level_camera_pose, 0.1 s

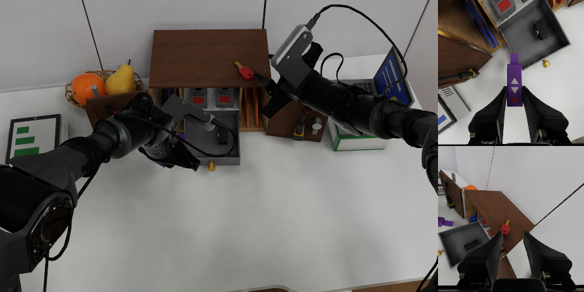R 94 651 628, -56 36 75, 62 -43 66, 40. L -108 765 502, 1 94 34, 87 16 -47, 28. Camera 869, 0 83 56, 100 0 0
R524663407444536575562457566040 L473691376501594534587516453028

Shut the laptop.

R542661418466540585572453551040 L482693386500588548598508484000
